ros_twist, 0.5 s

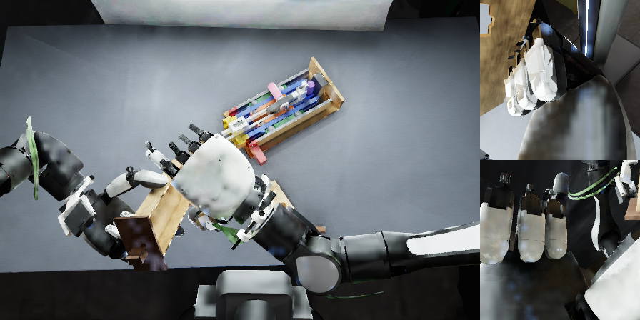R 302 116 278, -6 81 -59, -67 -47 -58, 91, tips 34 132 70, 36 14 81, 25 72 4, 39 72 -9, 55 69 -26. L 272 144 197, 37 -92 -13, -71 -19 -68, 76, tips 24 -122 73, 30 -21 76, 17 -69 6, 32 -69 -7, 46 -70 -20. Camera 155 8 867, 29 2 -96, 0 -100 -2

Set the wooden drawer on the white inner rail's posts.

right_twist: {linear: {x: 0.001, y: -0.001, z: 0.001}, angular: {x: 0.00, y: 0.00, z: 0.01}}
right_gripper: {position: 0.097}
right_thumb: {thumb_x: 0.000, thumb_y: 0.000, thumb_z: 0.000}
right_index: {index_x: 0.000, index_y: 0.000, index_z: 0.000}
right_middle: {middle_x: 0.000, middle_y: 0.000, middle_z: 0.000}
right_ring: {ring_x: 0.000, ring_y: 0.000, ring_z: 0.000}
right_little: {little_x: 0.000, little_y: 0.000, little_z: 0.000}
left_twist: {linear: {x: 0.042, y: -0.010, z: 0.051}, angular: {x: -0.22, y: 0.16, z: 0.35}}
left_gripper: {position: 0.032}
left_thumb: {thumb_x: 0.000, thumb_y: 0.000, thumb_z: 0.000}
left_index: {index_x: 0.000, index_y: 0.000, index_z: 0.000}
left_middle: {middle_x: 0.000, middle_y: 0.000, middle_z: 0.000}
left_ring: {ring_x: 0.000, ring_y: 0.000, ring_z: 0.000}
left_little: {little_x: 0.000, little_y: 0.000, little_z: 0.000}
